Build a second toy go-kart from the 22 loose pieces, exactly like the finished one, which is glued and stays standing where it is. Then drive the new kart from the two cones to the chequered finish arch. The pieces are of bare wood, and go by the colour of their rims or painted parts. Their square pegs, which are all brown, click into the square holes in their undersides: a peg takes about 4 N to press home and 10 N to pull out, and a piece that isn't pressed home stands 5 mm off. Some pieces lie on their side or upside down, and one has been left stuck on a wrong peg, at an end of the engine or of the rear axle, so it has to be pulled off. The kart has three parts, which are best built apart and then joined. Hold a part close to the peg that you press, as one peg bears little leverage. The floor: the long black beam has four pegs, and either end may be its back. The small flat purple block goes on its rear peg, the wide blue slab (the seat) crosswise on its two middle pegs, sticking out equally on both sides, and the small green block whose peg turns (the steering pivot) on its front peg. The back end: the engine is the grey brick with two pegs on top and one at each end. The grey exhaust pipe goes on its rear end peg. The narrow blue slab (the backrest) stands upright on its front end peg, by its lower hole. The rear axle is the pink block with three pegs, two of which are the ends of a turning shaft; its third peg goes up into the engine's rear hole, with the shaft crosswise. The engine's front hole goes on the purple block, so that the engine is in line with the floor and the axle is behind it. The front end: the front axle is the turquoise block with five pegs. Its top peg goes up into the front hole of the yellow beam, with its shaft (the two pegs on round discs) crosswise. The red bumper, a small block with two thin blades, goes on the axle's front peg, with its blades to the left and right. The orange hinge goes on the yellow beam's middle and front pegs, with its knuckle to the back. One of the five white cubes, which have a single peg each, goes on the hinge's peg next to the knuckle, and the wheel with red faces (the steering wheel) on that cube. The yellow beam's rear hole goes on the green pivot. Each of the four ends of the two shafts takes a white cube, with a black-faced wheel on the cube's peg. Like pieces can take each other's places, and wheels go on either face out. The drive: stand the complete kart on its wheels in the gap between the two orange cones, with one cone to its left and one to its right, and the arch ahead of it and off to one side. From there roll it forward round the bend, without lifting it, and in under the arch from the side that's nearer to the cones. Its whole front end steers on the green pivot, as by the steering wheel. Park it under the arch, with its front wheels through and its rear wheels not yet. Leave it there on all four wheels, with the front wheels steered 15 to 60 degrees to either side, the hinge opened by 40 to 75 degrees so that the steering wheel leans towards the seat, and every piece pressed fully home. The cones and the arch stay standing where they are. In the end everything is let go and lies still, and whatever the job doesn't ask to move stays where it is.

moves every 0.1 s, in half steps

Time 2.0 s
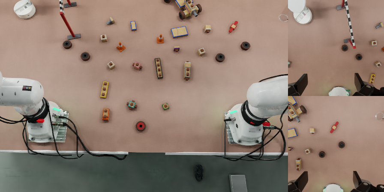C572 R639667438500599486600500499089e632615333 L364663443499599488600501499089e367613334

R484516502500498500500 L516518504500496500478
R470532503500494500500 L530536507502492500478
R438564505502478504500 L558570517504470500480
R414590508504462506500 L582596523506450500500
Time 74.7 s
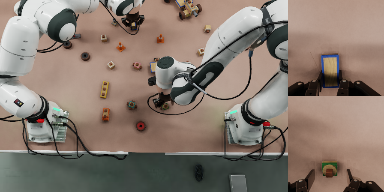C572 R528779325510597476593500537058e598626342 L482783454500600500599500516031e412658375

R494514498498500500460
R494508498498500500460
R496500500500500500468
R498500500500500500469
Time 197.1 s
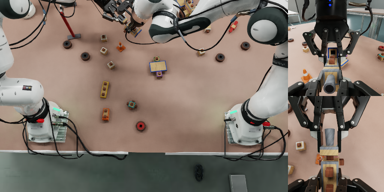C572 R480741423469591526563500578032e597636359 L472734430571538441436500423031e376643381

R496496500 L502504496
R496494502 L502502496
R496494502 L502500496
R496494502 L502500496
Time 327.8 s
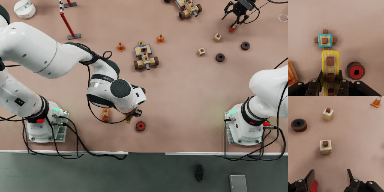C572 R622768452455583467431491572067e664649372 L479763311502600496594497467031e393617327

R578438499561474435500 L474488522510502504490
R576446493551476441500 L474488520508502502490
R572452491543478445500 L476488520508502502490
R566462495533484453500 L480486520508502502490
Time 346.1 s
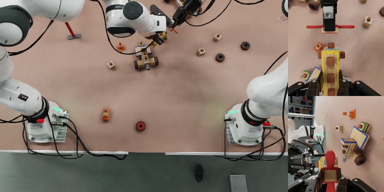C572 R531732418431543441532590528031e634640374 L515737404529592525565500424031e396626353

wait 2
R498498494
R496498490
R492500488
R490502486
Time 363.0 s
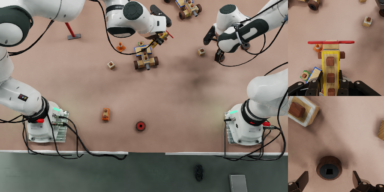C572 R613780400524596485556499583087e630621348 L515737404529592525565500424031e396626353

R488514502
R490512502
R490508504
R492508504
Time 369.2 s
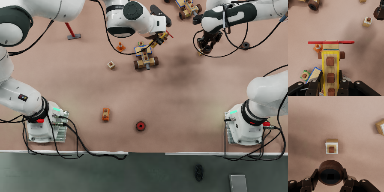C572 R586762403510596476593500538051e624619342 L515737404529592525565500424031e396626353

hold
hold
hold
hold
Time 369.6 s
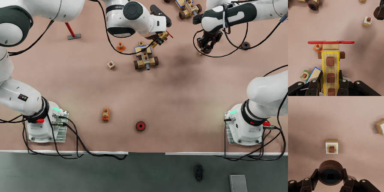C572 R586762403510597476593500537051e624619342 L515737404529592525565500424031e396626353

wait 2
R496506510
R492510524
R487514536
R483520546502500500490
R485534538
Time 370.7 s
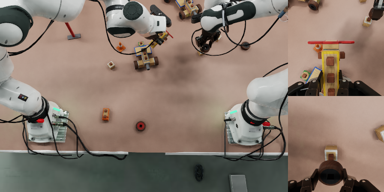C572 R585765406510597476593499537051e626621347 L515737404529592525565500424031e396626353

R490536518
R490530518
R490526518
R490524518
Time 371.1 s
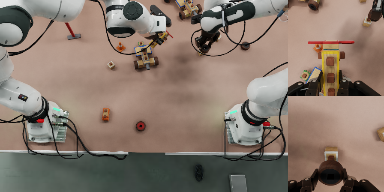C572 R585767406510596476593500536051e626622349 L515737404529592525565500424031e396626353

R492524518
R492524518
R492524514
R492520508
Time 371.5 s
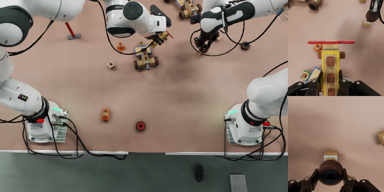C572 R584769408510597477593499537051e627623352 L515737404529592525565500424031e396626353

R496512504
R498506504
hold
hold
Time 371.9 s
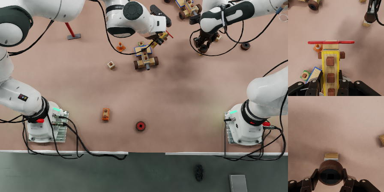C572 R584770409509597476593500537051e627624354 L515737404529592525565500424031e396626353

R500500500
hold
R502502498
hold
R502504498
R502504498
R502504498
R502504498
R500506496
R500506496
R500506496
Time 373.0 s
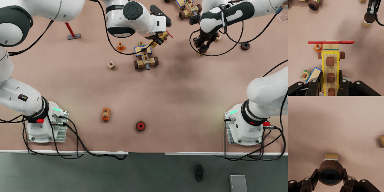C572 R584771409510597477593500537051e627624354 L515737404529592525565500424031e396626353

R502504498
R502502498
R502502500
hold
R500502500
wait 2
R500502500
R500504500
R500504500
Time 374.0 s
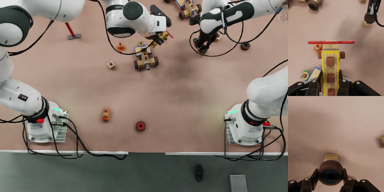C572 R584772409510597477593500537051e627625355 L515737404529592525565500424031e396626353

R500506500
R500506500
R500504500
hold
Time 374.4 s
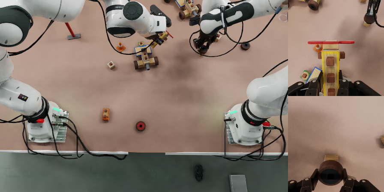C572 R584772409510597477593500537051e627625355 L515737404529592525565500424031e396626353

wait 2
R500506500
R500512500
R500516500
R500520500
R500522500
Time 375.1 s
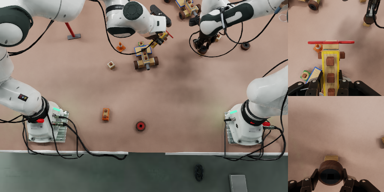C572 R584773409510597477593499537051e627625356 L515737404529592525565500424031e396626353

R500524500
R500520498
R500520498
R500520498
R500520498
R500520498
R500520498
R500520498
R500520498
R500512498 L498482504496496498490
R500506498 L496466506492490496490
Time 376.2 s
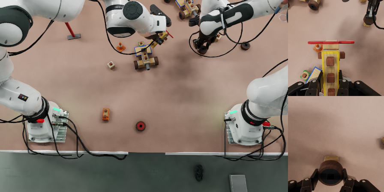C572 R584774409510597477593499537051e627625356 L515736404530592525567498425031e395625353

R500502498 L494448508480476490490
R500500498 L490438508468464489490
R500482498 L490440508460456487490
R500464498 L492444508456450487490
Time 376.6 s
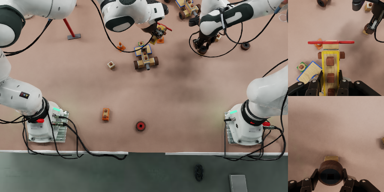C572 R584774409510597477593499537051e627625355 L513728405532593516580482442031e392623351

R492424496500502510490 L498448508458454487490
R484386494500506520490 L502452506460456489490
R474366490505506532490 L506450506464462491490
R474366484509508538490 L506446506468468493490
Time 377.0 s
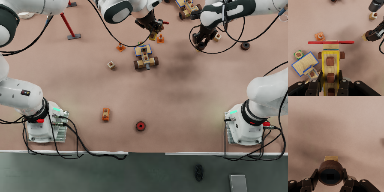C572 R578762410496597477594512532051e626621347 L511722406535593505589469466031e389622350

R472378475513510542490 L508448504478478494490
R469390467513510546490 L508452504484486496490
R461392465513512552490 L508466500490492498490
R455390469513512556490 L510478498492496498490
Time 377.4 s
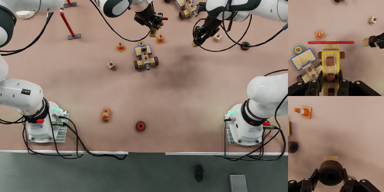C572 R570747407468593482590535525051e621615328 L511717407536593502590466475031e388621349

R445382471513514564490 L510486498494498498490
R434372473513514570490 L510488500
R426368473511514574490 L508490500
R422364473511514576490 L508490500
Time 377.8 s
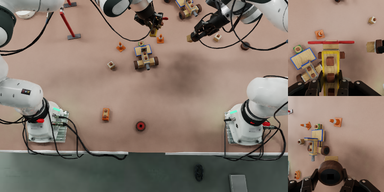C572 R560731404437577490575564518051e618614314 L511716406536593501591465476031e388621349

R422370475511514572490 L508490500
R424376477511512570490 L508492502
R426392481511510560490 L506498502
R428404485511508552490 L506502500
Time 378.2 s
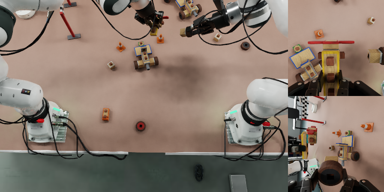C572 R550717401416553496552584514051e619614307 L512714406536593501591465476031e388621349

R430434495511504536490 L504504500
R430456503510502526490 L504506500
R440470507508500518490 L504504500
R448480513508500512490 L504504500
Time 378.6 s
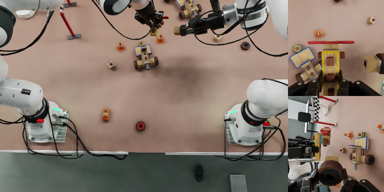C572 R542714400411545497544589514051e619614306 L512715406536593501591465477031e388621349

R462484517508500510490 L504504500
R470480521508502510490 L504504500
R474478520508502510490 L504502502
R476476520508502510490 L504500502
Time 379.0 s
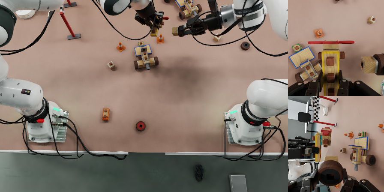C572 R541714400411545498544589513051e619614307 L512715406537593500591464477031e388621349

R478476518510500510490
R478476518510500510490
R482480514506500508490
R488488508504500506490
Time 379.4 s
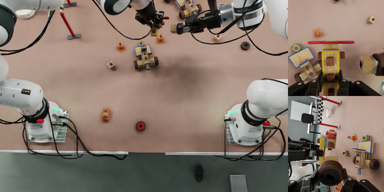C572 R538712402409542499542589516051e619614308 L512715406537593500590464477031e388621350

R494494504
hold
hold
hold
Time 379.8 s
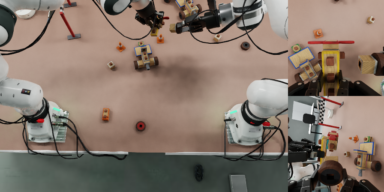C572 R538712402409541500541590517051e619614309 L512715406537593500590464476031e388621350

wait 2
R502496512490504502490
R500492524480508506490
R499488536470512509490
R497488542464512511490
R497492532472508509490
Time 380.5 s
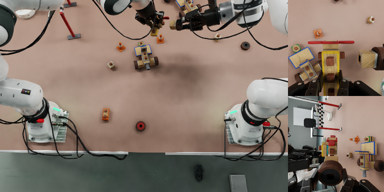C572 R537710406408538500538592505051e620614312 L512715406537593500590464476031e388621350

R494496522480504506490
R494498510488502504490
R494498504490502502490
R492498500492502500490
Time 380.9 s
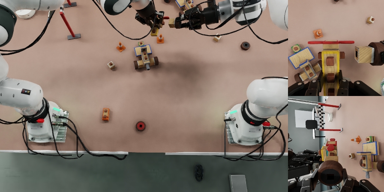C572 R537711409407536500536593501051e621614317 L512715406537593500590464476031e388621350

R490498500494500500490
R486500500
R480502502
R478506502
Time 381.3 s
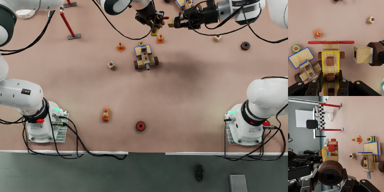C572 R535711409407536499536593501051e621614318 L512715406537593500590464476031e388621350

R476508504
R480510504
R482510504
R486508502
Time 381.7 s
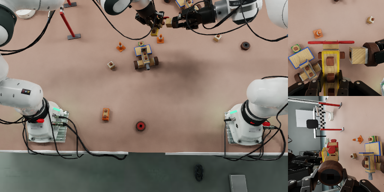C572 R533711409406535499535594500051e621614320 L512715406537593500590464476031e388621350

R488506502
R490506502
R492504502
R492504500
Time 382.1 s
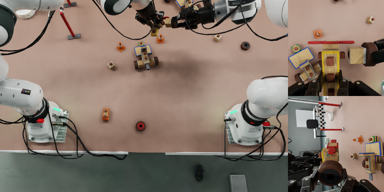C572 R532712410406535498535594500051e621614321 L512715406537593500590464476031e388621350

R492506500
R492506500
R492506500
R494506500
R494506500
R494504500
R494502500
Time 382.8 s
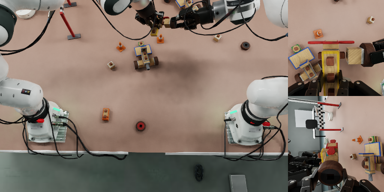C572 R531712410407536499536593500051e621614322 L512715406537593500590464476031e388621350

hold
hold
hold
R500500502
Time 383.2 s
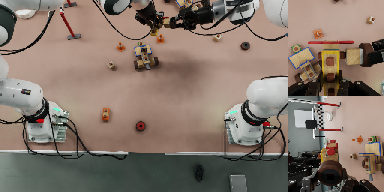C572 R531712410407536499536593499051e621614322 L512715406537593500590464476031e388621350

hold
R498500502
hold
hold
R498502500
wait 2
R498502500
